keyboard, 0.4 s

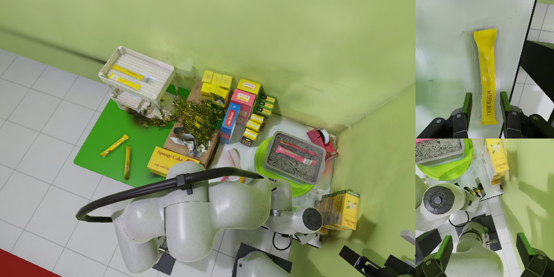R 386 627 -94, 15 97 21, 82 0 -57, 91. L 331 1079 11, 1 100 1, -19 1 -98, 44. Camera 1134, 0 93 36, 100 0 0

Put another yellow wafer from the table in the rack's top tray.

L> d4 f22 s2 x1
